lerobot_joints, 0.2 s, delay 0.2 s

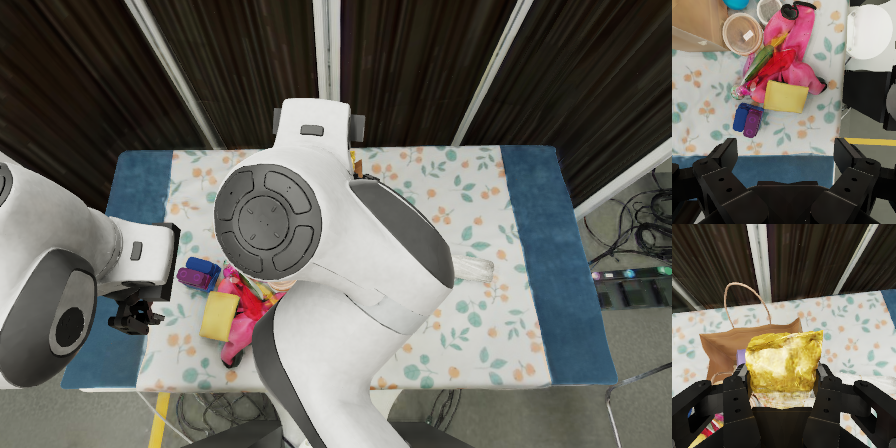R joints 29 -23 4 -135 -29 135 12, 467 -9 414, 55 -8 -83, -12 -99 1, 48. L joints 1 -42 0 -154 -1 113 45, 331 252 316, 2 -1 -100, -100 -1 -2, 85. Camera 199 -32 896, 38 3 -92, 1 -100 -3
{"right_j1.pos": 29.5, "right_j2.pos": -23.1, "right_j3.pos": 4.1, "right_j4.pos": -135.5, "right_j5.pos": -29.0, "right_j6.pos": 134.8, "right_j7.pos": 12.0, "right_grip.pos": 56, "left_j1.pos": 0.7, "left_j2.pos": -41.6, "left_j3.pos": -0.2, "left_j4.pos": -153.9, "left_j5.pos": -0.7, "left_j6.pos": 113.3, "left_j7.pos": 45.3, "left_grip.pos": 100}

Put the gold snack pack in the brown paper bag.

{"right_j1.pos": 27.0, "right_j2.pos": -17.0, "right_j3.pos": 7.0, "right_j4.pos": -129.9, "right_j5.pos": -40.6, "right_j6.pos": 138.7, "right_j7.pos": 12.3, "right_grip.pos": 56, "left_j1.pos": 0.7, "left_j2.pos": -41.6, "left_j3.pos": -0.2, "left_j4.pos": -153.9, "left_j5.pos": -0.7, "left_j6.pos": 113.3, "left_j7.pos": 45.3, "left_grip.pos": 100}
